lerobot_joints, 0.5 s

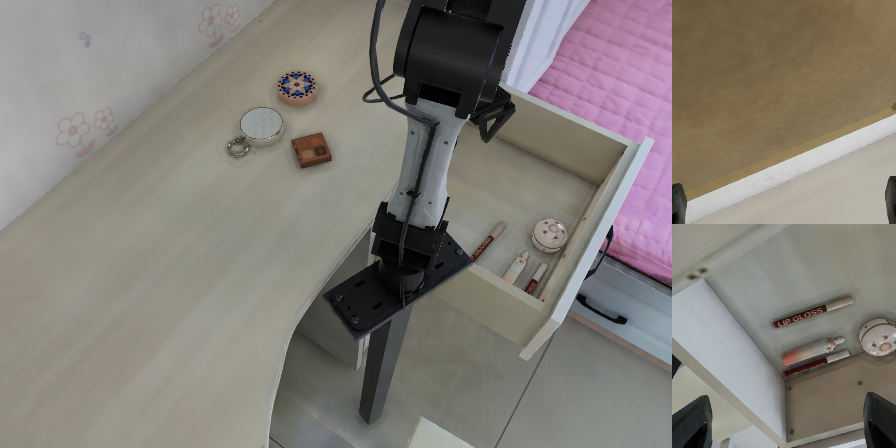R joints -56 93 57 -60 8 -49, 114 -521 277, -18 2 -98, -11 -99 0, 75. L joints -23 53 66 -48 -20 -12, 278 250 545, 85 0 -53, -1 -100 -1, 98. Camera -240 -36 946, 44 -30 -85, -56 -83 0
{"right_j1.pos": -56.3, "right_j2.pos": 92.7, "right_j3.pos": 56.5, "right_j4.pos": -60.1, "right_j5.pos": 7.8, "right_j6.pos": -49.5, "right_grip.pos": 77, "left_j1.pos": -23.4, "left_j2.pos": 53.2, "left_j3.pos": 66.5, "left_j4.pos": -47.6, "left_j5.pos": -19.7, "left_j6.pos": -12.1, "left_grip.pos": 100}

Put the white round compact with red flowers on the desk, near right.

{"right_j1.pos": -75.1, "right_j2.pos": 113.1, "right_j3.pos": 63.8, "right_j4.pos": -43.3, "right_j5.pos": 18.0, "right_j6.pos": -82.0, "right_grip.pos": 77, "left_j1.pos": -23.4, "left_j2.pos": 53.2, "left_j3.pos": 66.5, "left_j4.pos": -47.6, "left_j5.pos": -19.7, "left_j6.pos": -12.1, "left_grip.pos": 100}
